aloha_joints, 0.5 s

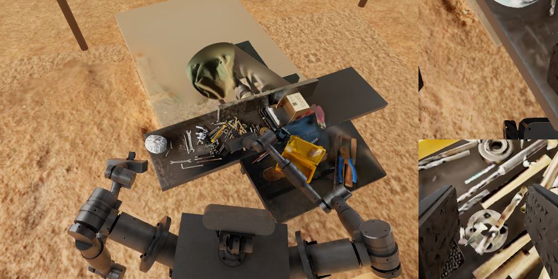R joints 144 -97 -114 -70 24 63 19, 598 13 35, 57 36 -74, 53 -85 -1, 38. L joints 94 111 -86 -137 6 94 -13, 365 447 119, 56 1 -83, 2 -100 0, 78. Camera -171 41 1240, 53 6 -85, 11 -99 0
[1.643, 1.940, -1.509, -2.390, 0.102, 1.647, -0.224, 1.00, 2.520, -1.689, -1.990, -1.214, 0.417, 1.108, 0.332, 0.49]

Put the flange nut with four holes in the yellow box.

[1.643, 1.940, -1.509, -2.390, 0.102, 1.647, -0.224, 1.00, 2.514, -1.698, -1.995, -1.201, 0.415, 1.094, 0.327, 0.49]
